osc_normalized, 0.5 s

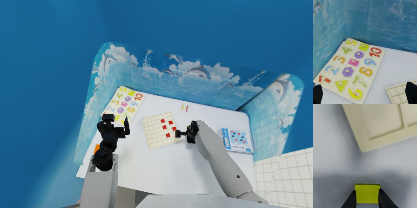R 413 -155 12, -3 0 -100, 100 -8 -3, 23. L 438 249 294, 92 0 -39, 0 -100 -1, 89. Base. Head 0 60. Camera 162 59 913, 50 0 -87, -2 -100 -1

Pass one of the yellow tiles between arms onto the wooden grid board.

[0.025, 0.016, 0.037, 0.008, -0.024, 0.004, 0.55, -0.029, -0.110, -0.082, -0.181, 0.078, -0.148, -0.32, 0.000, 0.000, 0.000, 0.000, 0.000]
